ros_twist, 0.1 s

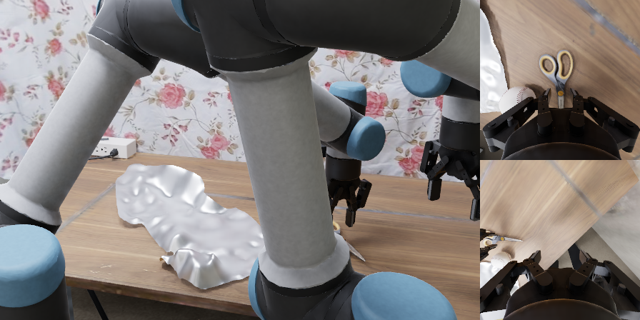R 370 -334 203, 0 0 -100, -74 -68 0, 85. L 582 -129 53, 0 1 -100, 56 -83 0, 42. Camera -584 -211 603, 91 24 -34, 25 -97 0

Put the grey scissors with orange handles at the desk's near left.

right_twist: {linear: {x: 0.000, y: 0.000, z: 0.000}, angular: {x: 0.00, y: 0.00, z: 0.00}}
right_gripper: {position: 0.085}
left_twist: {linear: {x: -0.011, y: 0.002, z: -0.063}, angular: {x: 0.00, y: 0.00, z: 0.00}}
left_gripper: {position: 0.042}
